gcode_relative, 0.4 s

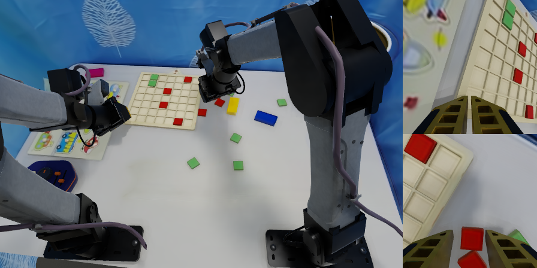R 420 -20 14, 35 18 -92, 44 -90 0, 35. L 328 232 20, 58 -33 -74, 20 -83 52, 2. Camera -79 -21 555, 55 5 -84, 4 -100 -4

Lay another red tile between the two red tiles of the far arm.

T1 G91 G1 X1.6 Y1.0 Z24.6 A1.4 B-2.6 C0.0 S16.5
T2 G91 G1 X-0.1 Y0.2 Z0.4 A0.0 B0.0 C0.0 S2.0
